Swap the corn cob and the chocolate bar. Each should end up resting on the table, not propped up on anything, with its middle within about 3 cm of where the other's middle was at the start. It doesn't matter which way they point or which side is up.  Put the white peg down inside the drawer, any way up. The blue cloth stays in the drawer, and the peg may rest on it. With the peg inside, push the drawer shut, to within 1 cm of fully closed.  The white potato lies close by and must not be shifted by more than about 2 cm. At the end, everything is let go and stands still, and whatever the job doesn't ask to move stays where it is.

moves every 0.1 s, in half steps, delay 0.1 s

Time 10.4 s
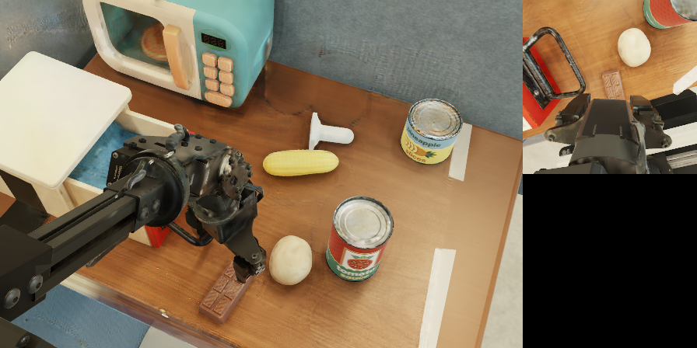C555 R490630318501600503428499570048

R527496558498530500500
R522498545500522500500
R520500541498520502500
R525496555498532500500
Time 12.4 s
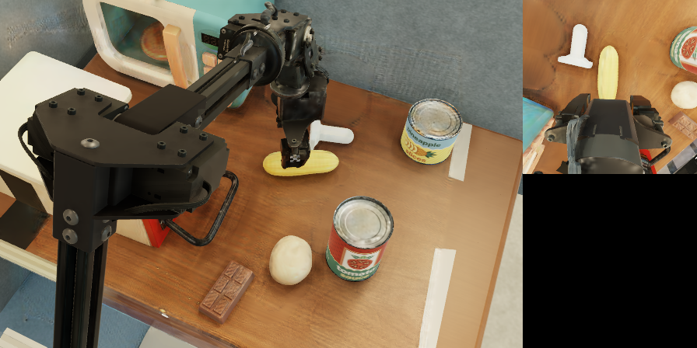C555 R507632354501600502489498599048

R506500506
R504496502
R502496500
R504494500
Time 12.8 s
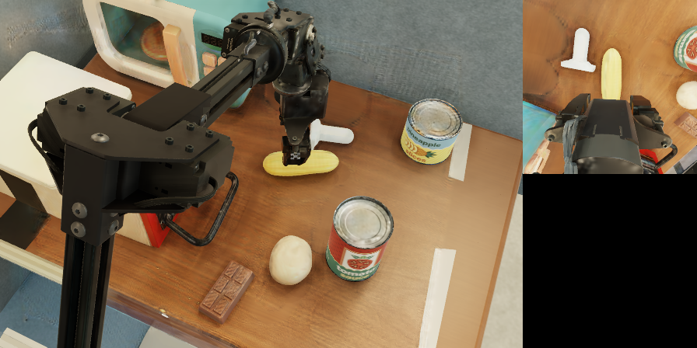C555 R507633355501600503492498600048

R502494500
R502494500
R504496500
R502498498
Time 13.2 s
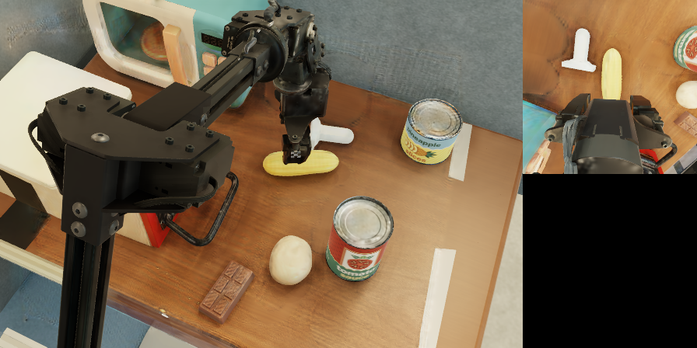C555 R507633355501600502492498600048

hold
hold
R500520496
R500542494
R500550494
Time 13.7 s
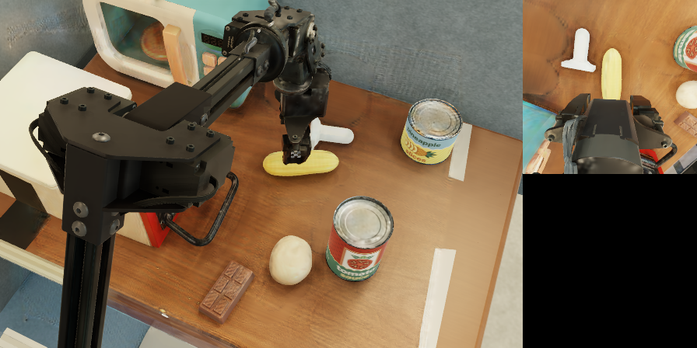C555 R507634355501600502492498600048

R498552494
R498542496
R498534496
R500524498
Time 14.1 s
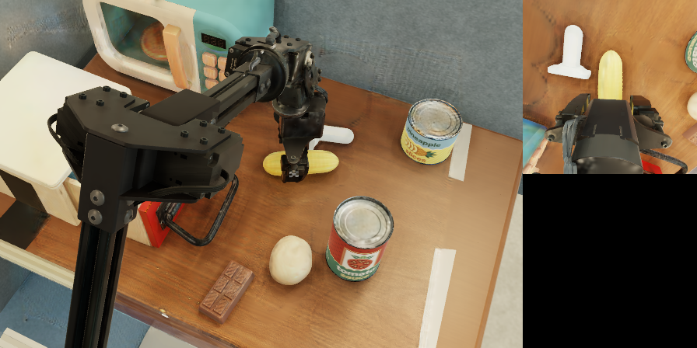C555 R507642355501600501492499600048

R500520498
R498514500500500500460
R500508500500500500460
R500504500502500500466
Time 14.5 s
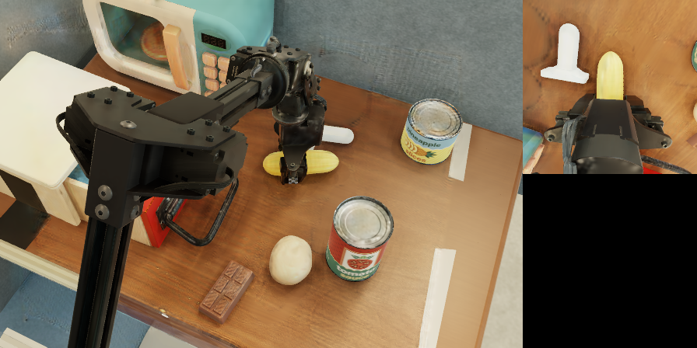C555 R507645355500600501492499600030

R500502498502500500474
R500502500502500500475
R500504500502498500475
R500482500
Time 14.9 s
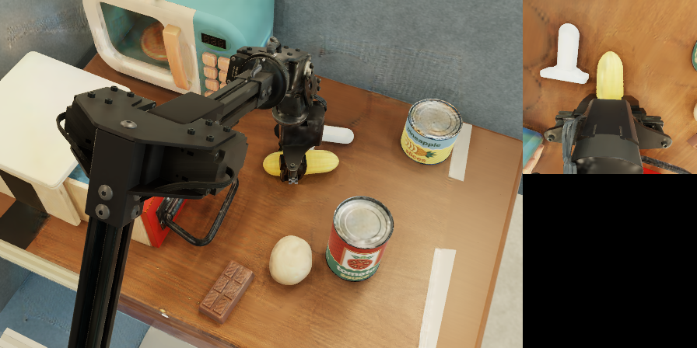C555 R507645355500600501492499600026

R498462500
R500440500
R500424502
R502446504
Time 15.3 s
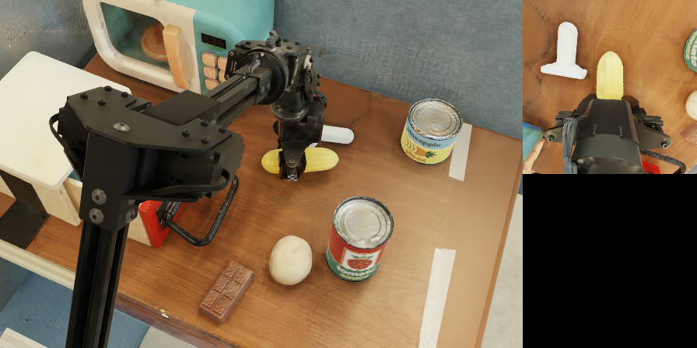C555 R506641354500600499492501600026

R502472506
R500488502
R500490502
R502490502
R502490502
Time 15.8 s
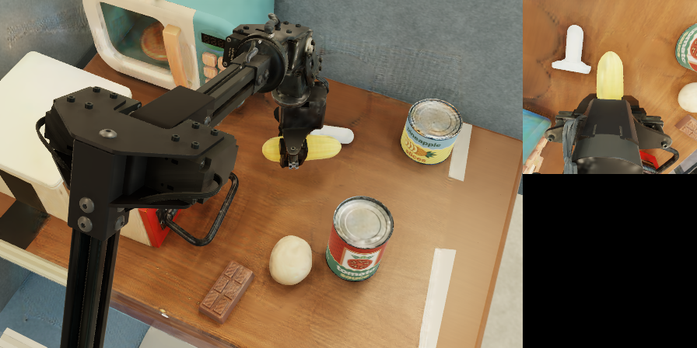C555 R507637354500600500492500600026

R500490502
R500494502
R500496502
hold
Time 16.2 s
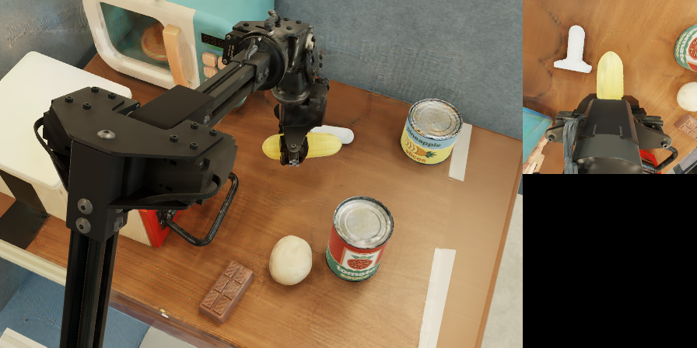C555 R507636354500600501492499600026

hold
R502470498500496500490
R500440500500490500490
R509426474502486498490
R517430445502484498490
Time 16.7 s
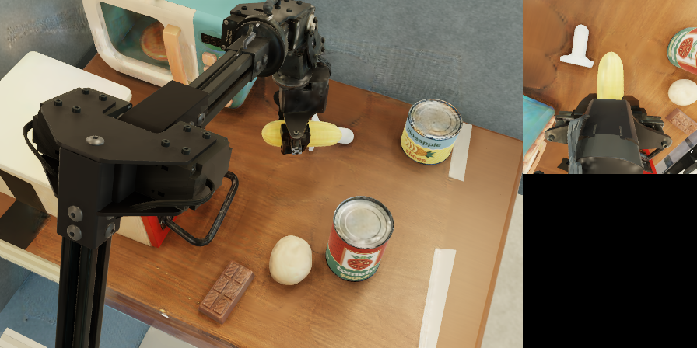C555 R507628354500600500485500599027

R524456429502488500490
R524490423500492500490
R522506423498492500490
R515504455
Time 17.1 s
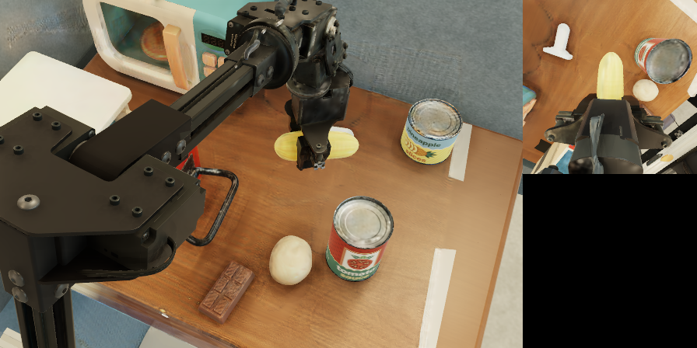C555 R510620340499600499474501597026

R515502455500496500490
R517504441502490498490
R522504425502492498490
R517502453
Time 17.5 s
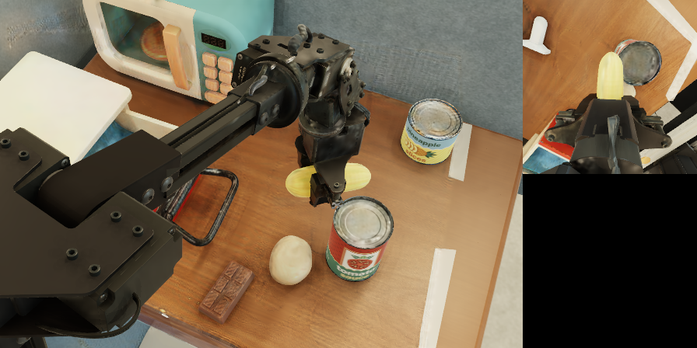C555 R513620330499600499467501594026

R515504455500498500490
R517508439500490500490
R522504425500492500490
R515502455
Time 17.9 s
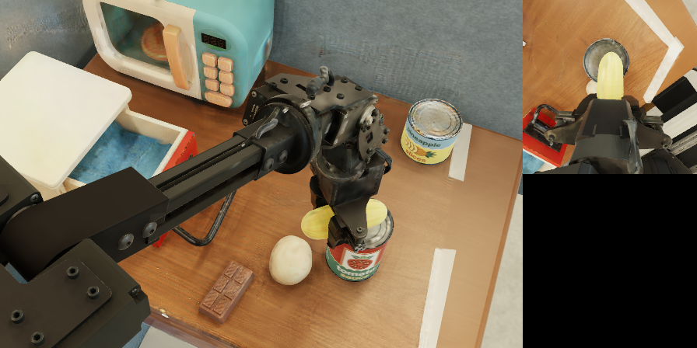C555 R516620318499600498460501592026

R512514457502498498490
R515524443502490498490
R516526431500494500490
R510546457500494500490
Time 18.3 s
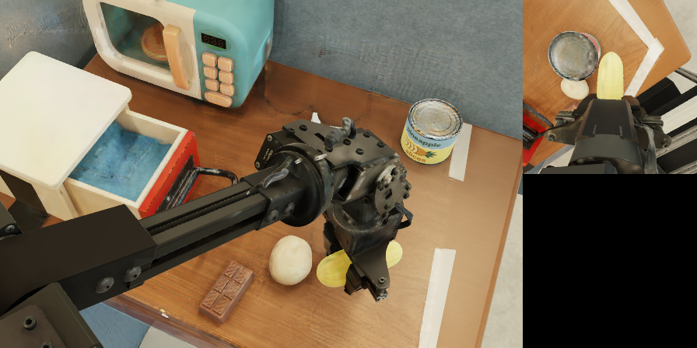C555 R519623308500600498454502589026

R505566480502492500490
R499572488500490504490
R497554488498496506490
R496544492
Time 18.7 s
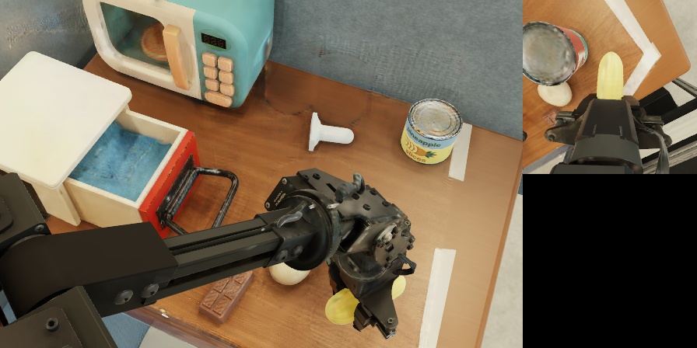C555 R521632304502600500447501585026

R498544496
R494546494
R494538494
R496530496
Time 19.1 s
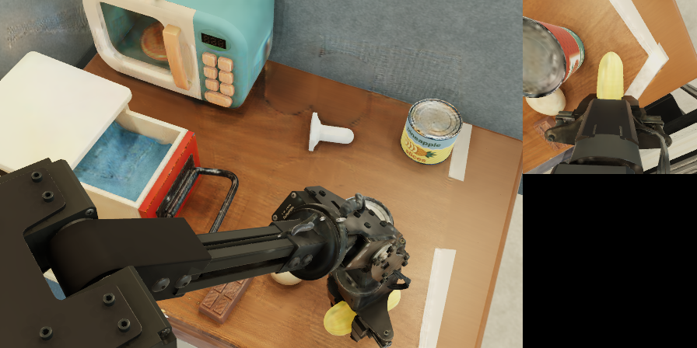C555 R521638304502600500447501585026

R496528496
R494526494500500502490
R494526494
R496524494
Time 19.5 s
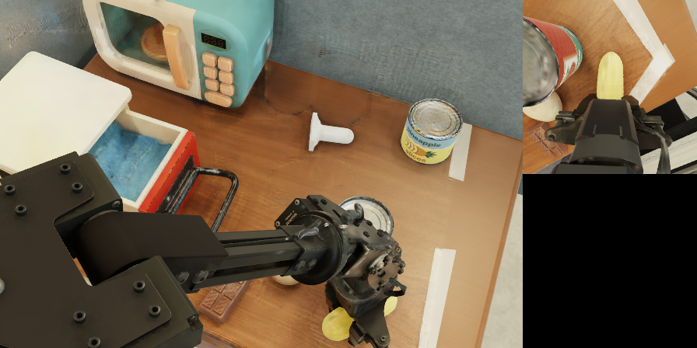C555 R521642304502600501446501584026

R496524494
R496518494498502502524
R496512496498502502524
R496512496498502502519
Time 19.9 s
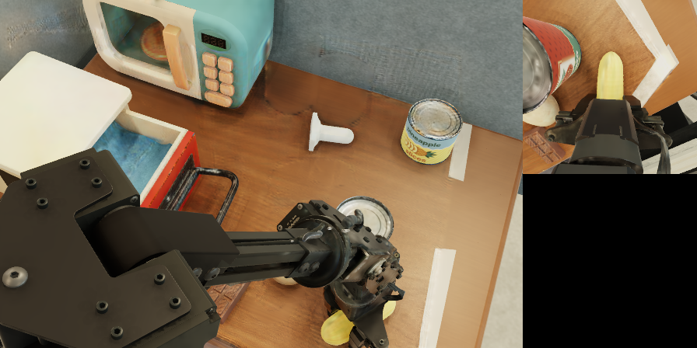C555 R521644304502600501446500584037

R494510496
R496510496
R496508496
R496508496
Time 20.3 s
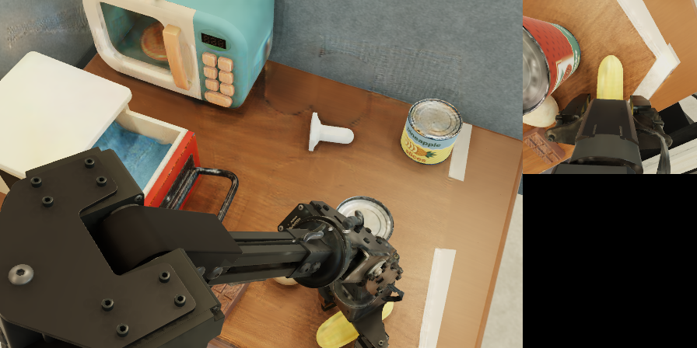C555 R521645304501600500446500584048

R498504498
hold
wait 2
R498474498
R500448500
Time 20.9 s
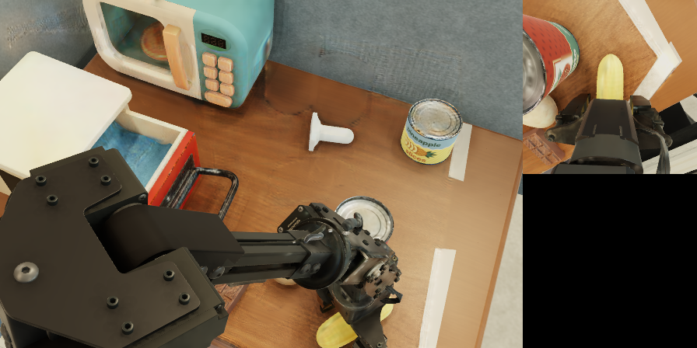C555 R520645304501600500447500585048

R490426503502490498500
R481410509504480496500
R459438516502474496500
R441468525502472496500
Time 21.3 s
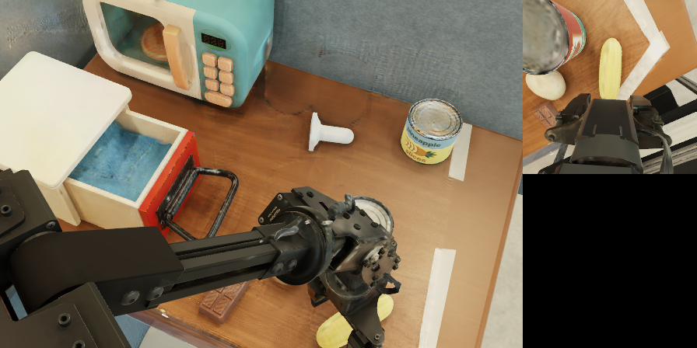C555 R517634303500600499442501581048

R437482525502472498500
R431490518500472502500
R433492518500474500500
R437494519500476500500
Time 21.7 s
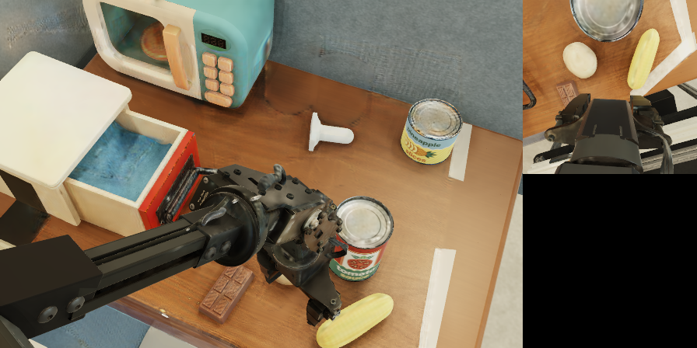C555 R505631307501600501428500570048

R459494512500482500500
R467500508500486500500
R467504508500486500500
R469504508500484500500
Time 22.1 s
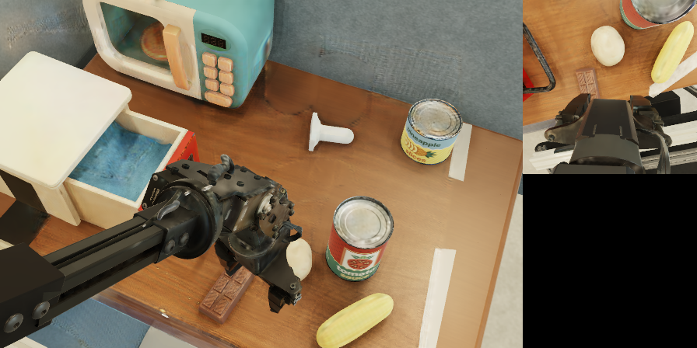C555 R496632309500600500421500562048

R476502507500488498500
R480502507502490498500
R484500507502490498500
R484500505502490498500
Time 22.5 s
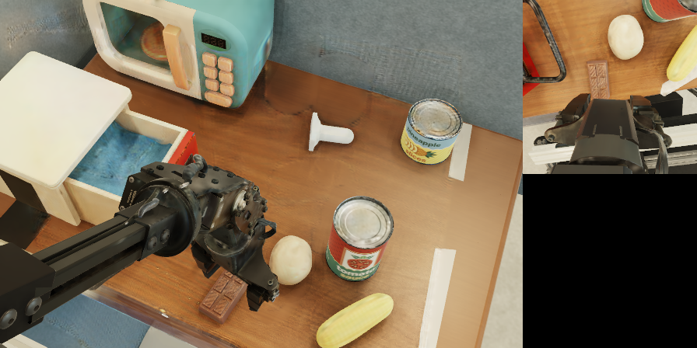C555 R492633310499600498418500557048

R484500507502490498500
R486500507502492498500
R490498505502494498500
R494496504
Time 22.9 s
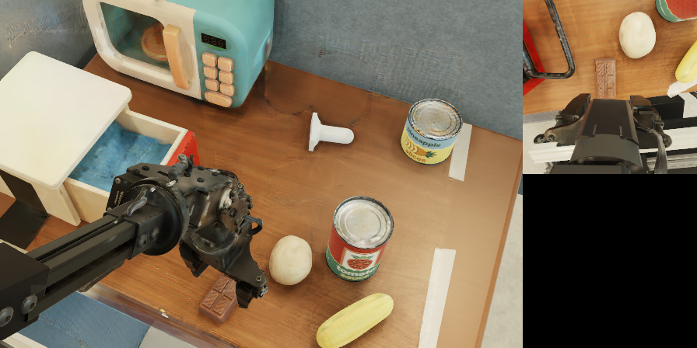C555 R489634311499600499416500554048

R498496504
R500496502
R500496502
R498496502
R498496502
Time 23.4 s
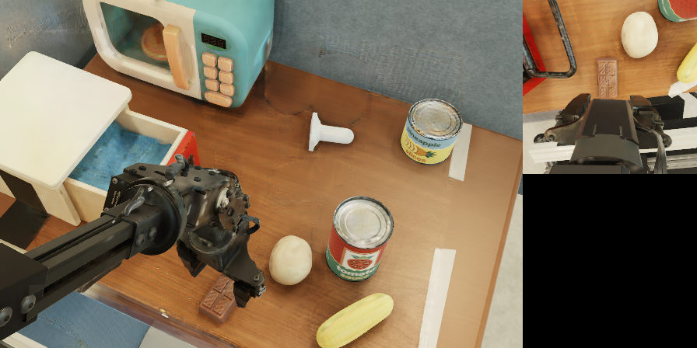C555 R489634311499600499415500553048

hold
hold
hold
R498520500
R496542498
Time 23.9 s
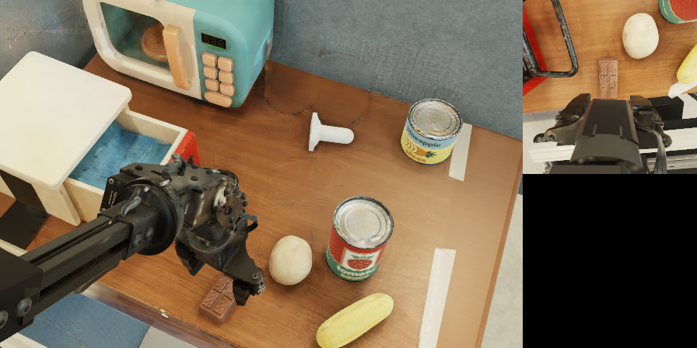C555 R488634311501600501415500552048

R494550494
R494550492
R496540494
R496532496
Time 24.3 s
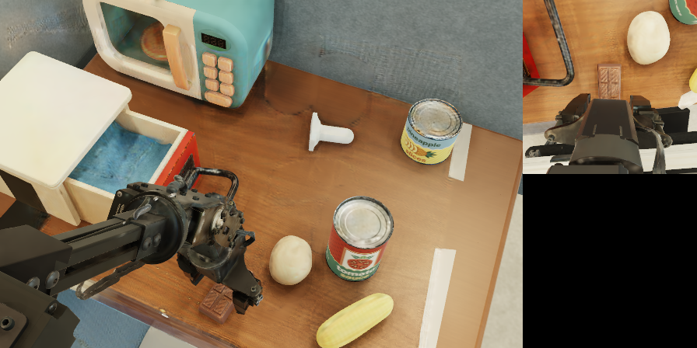C555 R488642311501600503414500552048

R498524496
R498520496
R498514496
R498508496
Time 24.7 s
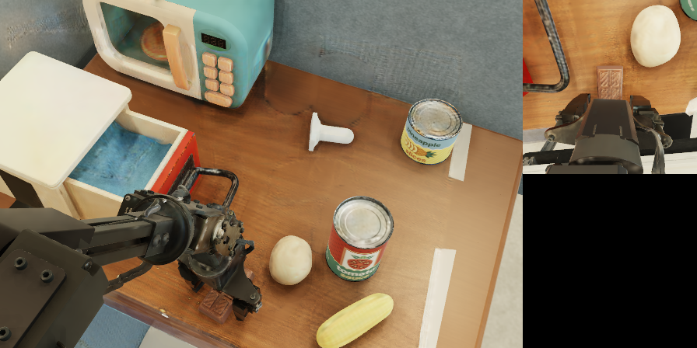C555 R488646311501600502414500552048

R498506496498500502460
R498504498498500502460
R498504498498502502466
R498504498498502502471
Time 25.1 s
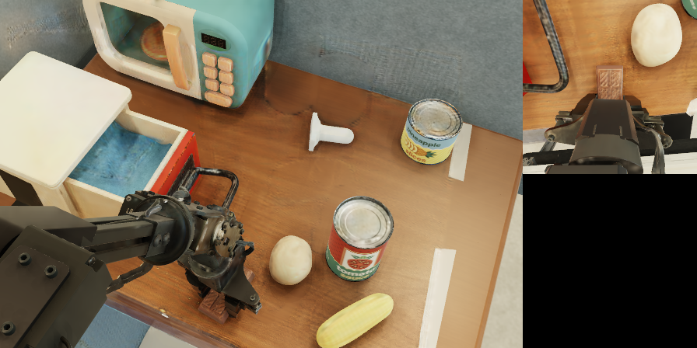C555 R488646311501600502414500552030

R498504498498500502471
R500504498498500500471
R500484498
R500464500
R502442504
R506426508
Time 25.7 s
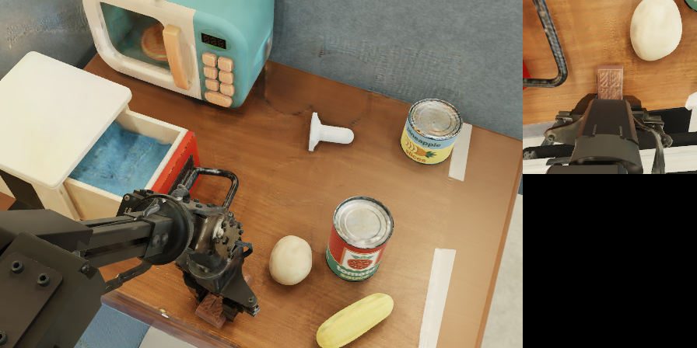C555 R487644309499600498415501552030

R505448512506500498490
R505476510506500498490
R504490504
R502490504
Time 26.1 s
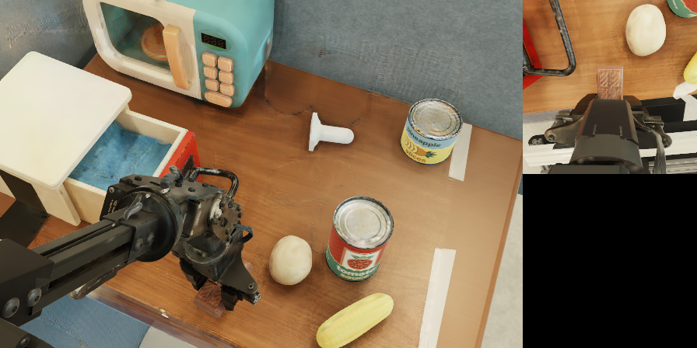C555 R487637310500600498414501551030

R502490504
R504492504
R502494504
R500496502
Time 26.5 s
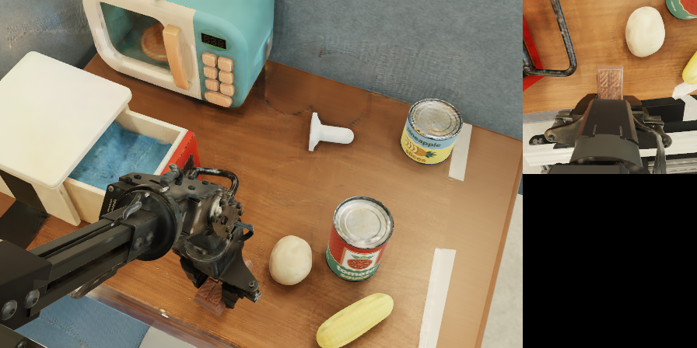C555 R488636310500600499414501551030

hold
hold
hold
R507484514500516500490
R512468531500530500490
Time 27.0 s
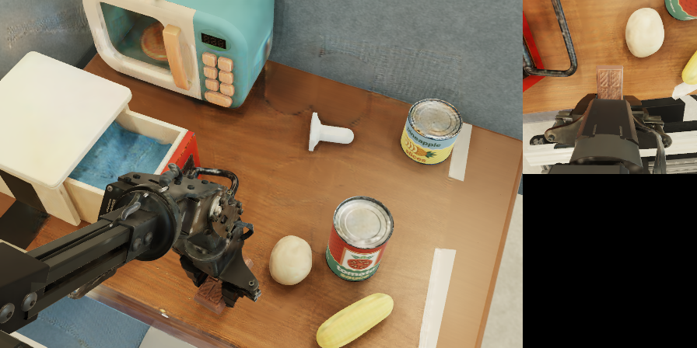C555 R488635311500600499415501553030

R518474545502534498490
R521490551500534498490
R521502553498534500490
R519508553496534502490
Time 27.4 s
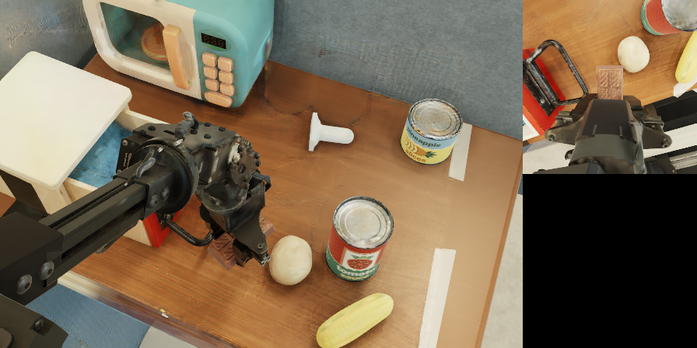C555 R492629321501600503433498574030

R519508553496532500490
R519510553496532500490
R519510553496532500490
R519512553496534500490
